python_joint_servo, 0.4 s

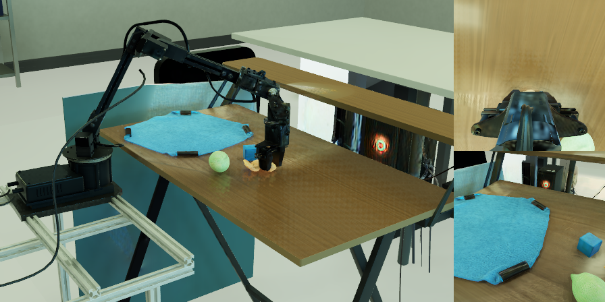R joints -33 28 -7 2 68 40, 329 -214 20, 0 0 -100, -96 -27 0, 25. Camera -406 -1246 528, 48 80 -35, 86 -52 0
arm.servo_j([-0.577, 0.497, -0.124, 0.033, 1.190, 0.706])
arm.gripper.move(0.025)

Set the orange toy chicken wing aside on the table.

arm.servo_j([-0.576, 0.507, -0.115, 0.034, 1.185, 0.714])
arm.gripper.move(0.012)
